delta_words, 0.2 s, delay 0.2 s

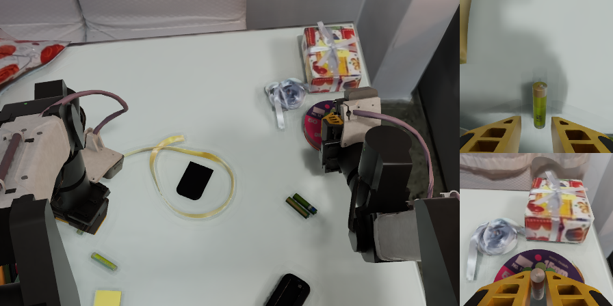R 172 722 439, -15 34 93, 99 -2 16, 9. L -228 761 284, -7 99 -12, 92 2 -40, 22. Camera 786, 0 89 46, 100 0 0

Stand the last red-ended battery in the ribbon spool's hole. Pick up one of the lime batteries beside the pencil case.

R left 6 down 14 near 1 tipnear 1 close 6 L right 1 down 12 near 2 tipnear 2 ccw 1 open 1
